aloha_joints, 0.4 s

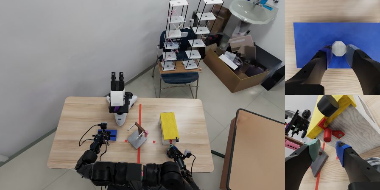R joints -33 40 -10 79 71 36 30, 226 -227 133, 93 31 -18, 9 -69 -72, 25. L joints -19 -42 35 72 -51 15 38, 324 256 48, 47 0 -88, 1 -100 0, 20. Camera -104 -26 1325, 52 1 -85, 3 -100 1
[-0.326, -0.725, 0.606, 1.256, -0.888, 0.259, 0.655, 0.20, -0.584, 0.706, -0.179, 1.384, 1.241, 0.623, 0.520, 0.25]

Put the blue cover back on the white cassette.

[-0.322, -0.725, 0.606, 1.255, -0.888, 0.258, 0.642, 0.44, -0.584, 0.706, -0.179, 1.384, 1.241, 0.623, 0.520, 0.26]
